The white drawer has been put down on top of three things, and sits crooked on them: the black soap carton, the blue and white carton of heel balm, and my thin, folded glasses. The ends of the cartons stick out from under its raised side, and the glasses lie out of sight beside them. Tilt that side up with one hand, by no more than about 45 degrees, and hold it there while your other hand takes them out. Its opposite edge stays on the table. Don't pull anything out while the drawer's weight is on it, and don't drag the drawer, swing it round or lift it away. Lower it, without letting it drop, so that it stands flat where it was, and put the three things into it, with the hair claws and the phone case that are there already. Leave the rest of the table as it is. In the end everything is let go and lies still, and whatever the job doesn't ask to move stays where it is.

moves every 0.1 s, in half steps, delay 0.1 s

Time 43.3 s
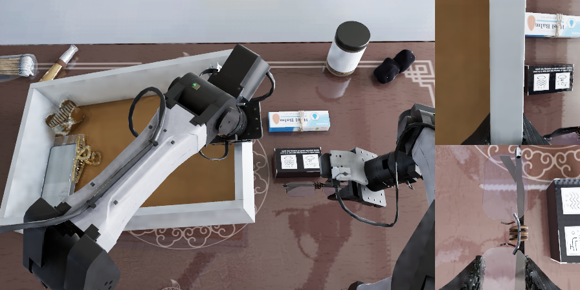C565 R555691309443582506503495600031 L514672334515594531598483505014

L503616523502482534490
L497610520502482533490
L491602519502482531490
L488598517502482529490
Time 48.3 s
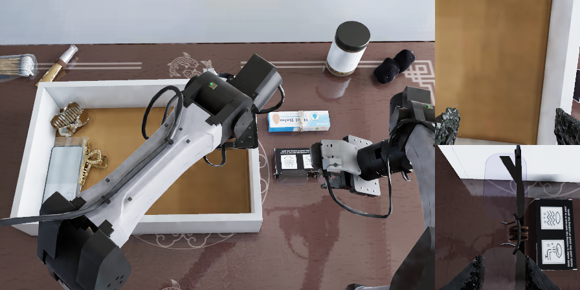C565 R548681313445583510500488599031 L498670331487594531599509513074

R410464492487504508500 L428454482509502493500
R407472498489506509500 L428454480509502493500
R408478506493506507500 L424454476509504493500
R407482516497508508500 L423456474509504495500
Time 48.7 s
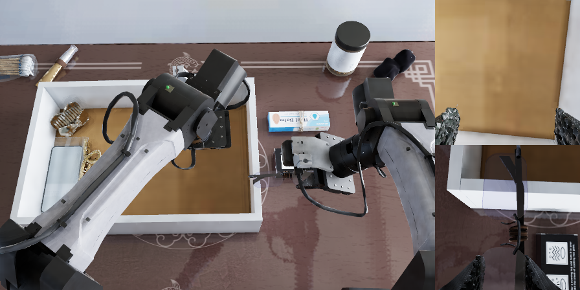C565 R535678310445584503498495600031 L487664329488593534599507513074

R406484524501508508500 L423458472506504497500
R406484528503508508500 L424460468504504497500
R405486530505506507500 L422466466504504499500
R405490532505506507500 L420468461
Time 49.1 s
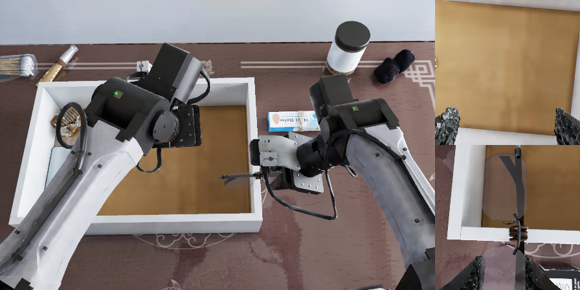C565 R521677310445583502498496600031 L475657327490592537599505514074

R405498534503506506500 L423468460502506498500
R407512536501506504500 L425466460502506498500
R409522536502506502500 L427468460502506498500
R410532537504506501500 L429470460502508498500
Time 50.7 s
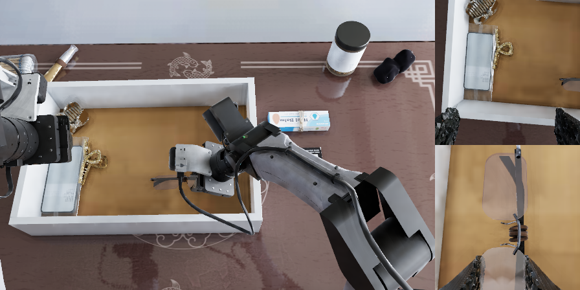C565 R486700316443582504500496600031 L432641314490592538599505513074

R479552505 L505484495508504497500
R483548506 L506486497508504497500
R485544504 L504486497508502497500
R486542502 L504486499508502497500
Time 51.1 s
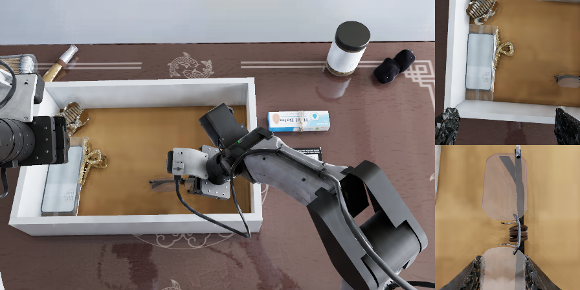C565 R485704316443582504501495600031 L432641313491592538599505512074

R488544500 L504486499508500497500
R490546499 L504486499508500497500
R490544499 L504486499508500499500
R490540499 L502488498506500499500
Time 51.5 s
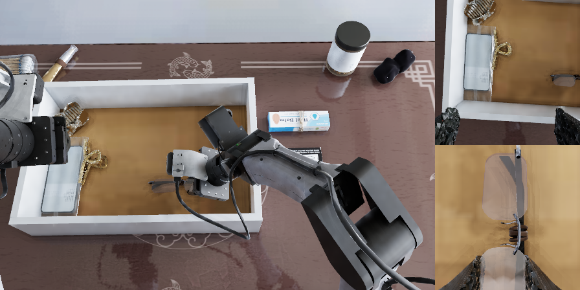C565 R485706317443582504501495600031 L433640313492591540599503512074

R490534501 L500494500
R490530499 L499498504
R492530497 L499500504
R492530497 L499500504
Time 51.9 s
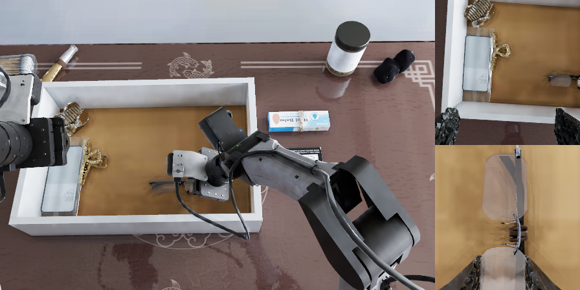C565 R484707317443582505501495600031 L433639312493591541599503512074

R492530497 L499500504
R494524497 L499500504
R496512499 L499500504
R496502503 L499500504
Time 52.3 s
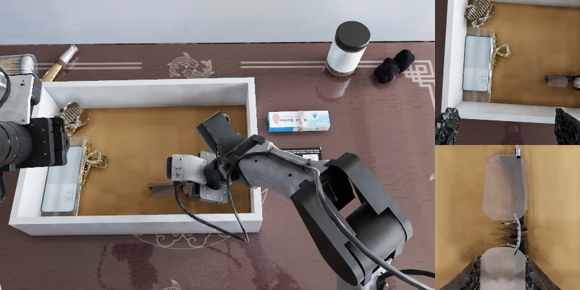C565 R484710316443582504500495600031 L433639312493591541599503512074

R497500504 L497500504
L499500504
L499500504
L499500504
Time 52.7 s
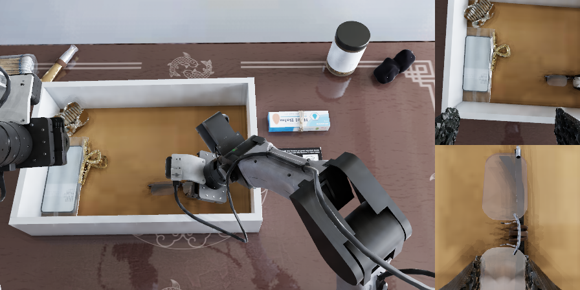C565 R483710317443582505500494600031 L433639313493591541599503512074

L497500504
R500500498500500500531
R500500498500500500531 L499502504
R500500498500500500517 L499504504
L499502504
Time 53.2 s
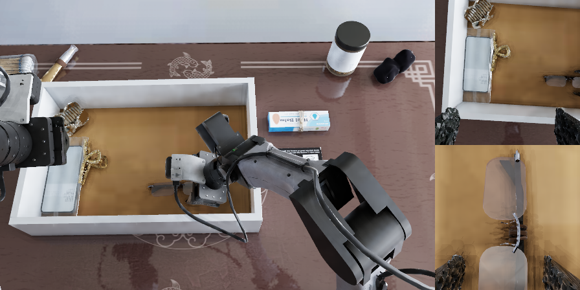C565 R483710317443582505500494600060 L433639313492591541599503512074

L498502502
hold
R500484500
R500468500
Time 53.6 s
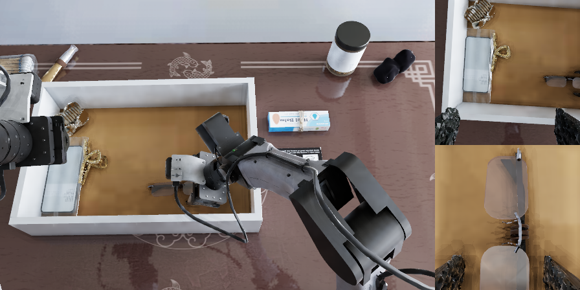C565 R483711316443582505500495600060 L433639313493591541599503512074

R502444502
R502420502
R519398509502500500500
R536388515
R557396513502498498500
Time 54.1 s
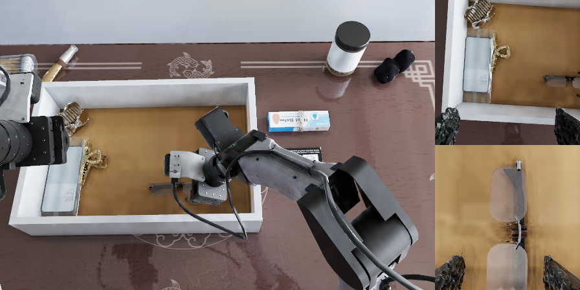C565 R484702317443582505500494600060 L433639313493591541599503512074

R573410514
R576418508499496496500
R574418502499494496500
R573414499498492498500
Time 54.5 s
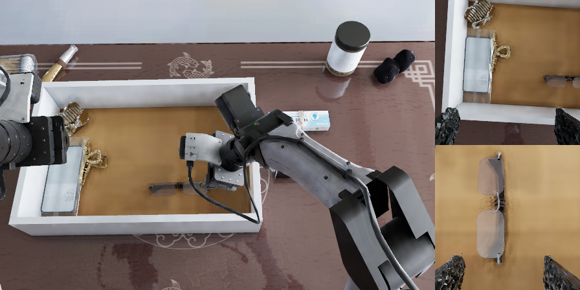C565 R496693322447584507503494600060 L433639313493591541599503512074

R573412499500490498500
R577418498499490496513
R579424494499490496513
R584442493497492492521
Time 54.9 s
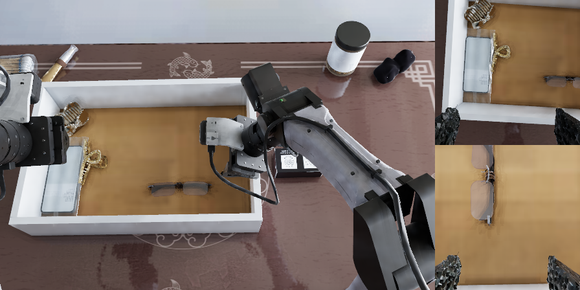C565 R506686326449586507503493600073 L433639313493591541599503512074

R588458491497492490515
R590472492500492488513
R591482496500492488506
R591490498500492488505
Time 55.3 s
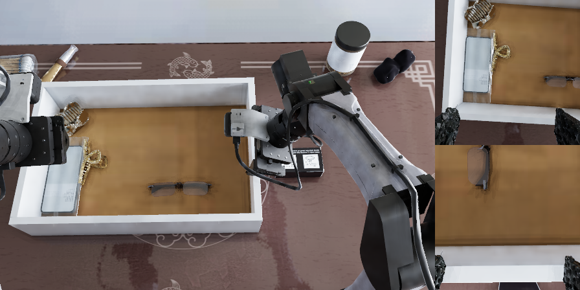C565 R521685328454589506503494600092 L433639313493591541599503512074

R591494500500490488500
R589500501500490488500
R589506501498490488500
R585512501495492489500
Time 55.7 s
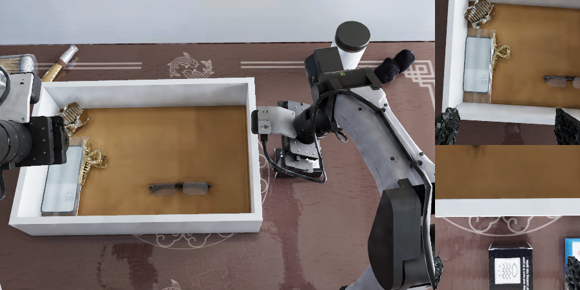C565 R533686331459591508502492600093 L433639313493591541599503512074

R577512500495492489500
R561504496495492491500
R549500494495492493500
R543496492495492495500
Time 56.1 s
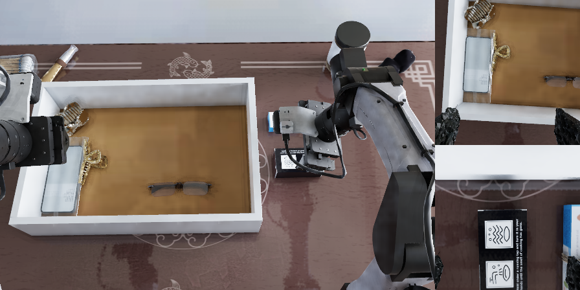C565 R543690333463592509501491600093 L433639313493591541599503512074

R539496491493494495500
R534496488492494497500
R528494488492496497500
R524492487492496497500
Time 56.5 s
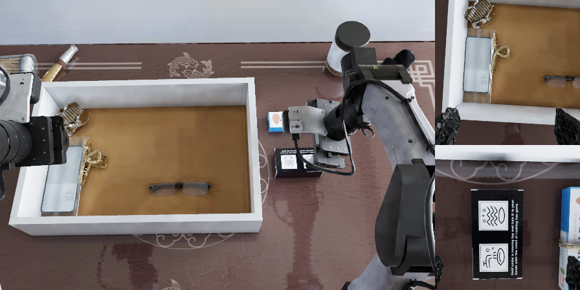C565 R547691334464593509499490600093 L433639313493591541599503512074

R524492487492496499500
R526494487490496499500
R526494487490498499500
R520492484490498499500
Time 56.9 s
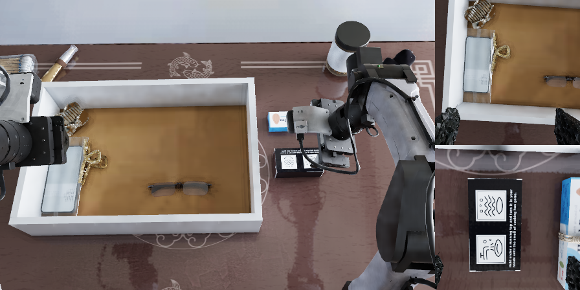C565 R550692335465593509499490600093 L433639313493591541599503512074

R513488481492498499500
R509486481492496499500
R508486483492496501500
R508486483492498501500
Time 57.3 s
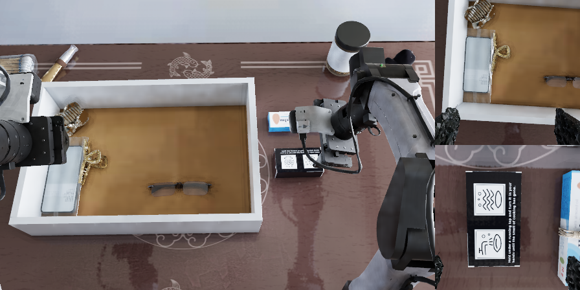C565 R551692335466594509499490600093 L433639313493591541599503512074

R508486483492498501500
R506488483492498501500
R502494482492498501500
R500498484492498501500
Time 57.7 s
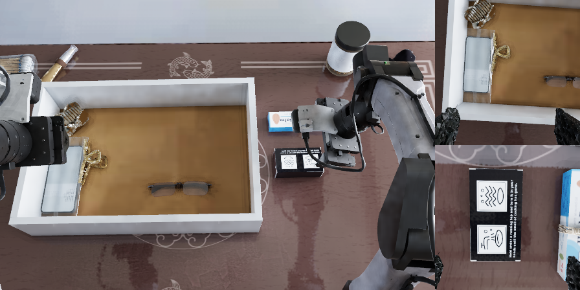C565 R552691334466594506497492600093 L433639313493591541599503512074

R499500490
R501500496
hold
hold
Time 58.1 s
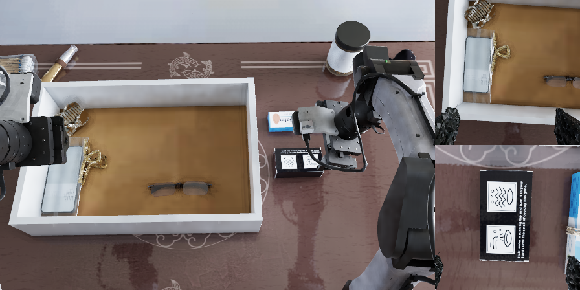C565 R552691333465594504497494600093 L433639313493591541599503512074

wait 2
R489526507504502499500
R478552511506500499500
R473572509506500499500
R468580510506502499500
R472572512508502499500
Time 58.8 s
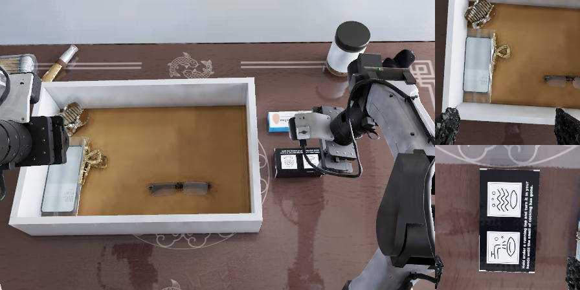C565 R550698331466594503496496600093 L433639313493591541599503512074

R476564517510504499500
R482556516508504501500
R482552512506504501500
R485544506
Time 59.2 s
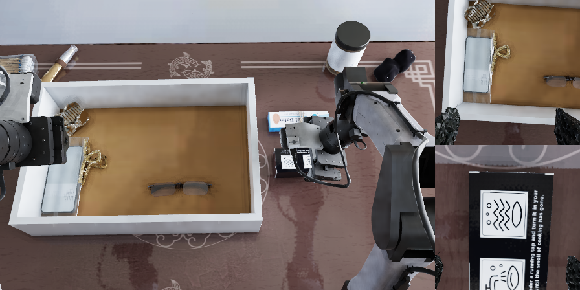C565 R548707332466594503497495600093 L433639313493591541599503512074

R486538502
R488528502504502501500
R487524504
R487518504
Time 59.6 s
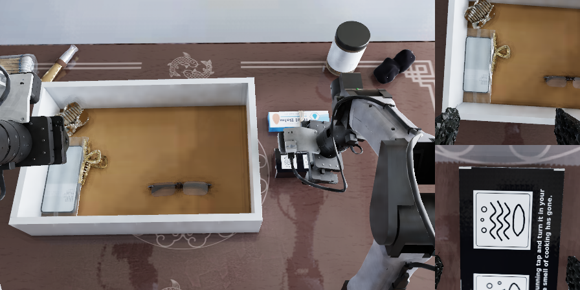C565 R547710332466594504497495600093 L433639313493591541599503512074

R488516502
R490514501
R490514501
R490514499502500500495
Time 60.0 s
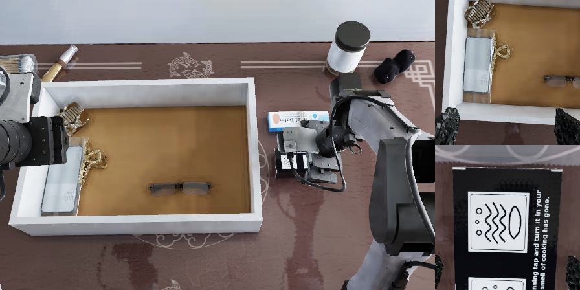C565 R547710332466594504497495600093 L433639313493591541599503512074

R490514499502500500495
R492510499502500500492
R496506501502502500492
R497502504502502500492
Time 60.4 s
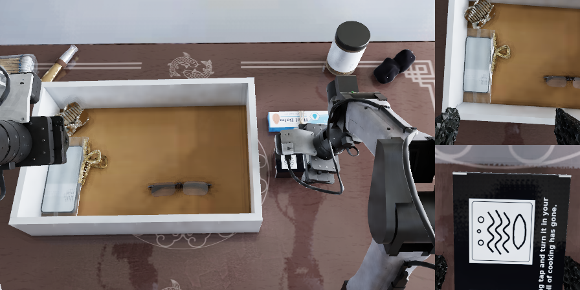C565 R546712332466594504497494600083 L433639313493591541599503512074

R498500502500500502492
R498500500500500502492
R498500500500500502492
R498498500500500502492
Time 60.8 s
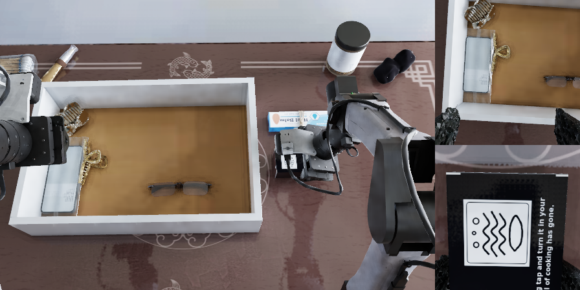C565 R546712332466594505498494600072 L433639313493591541599503512074

R498498500500500502492
R498498498500500500492
R498498498500500502492
R498498500500500502492
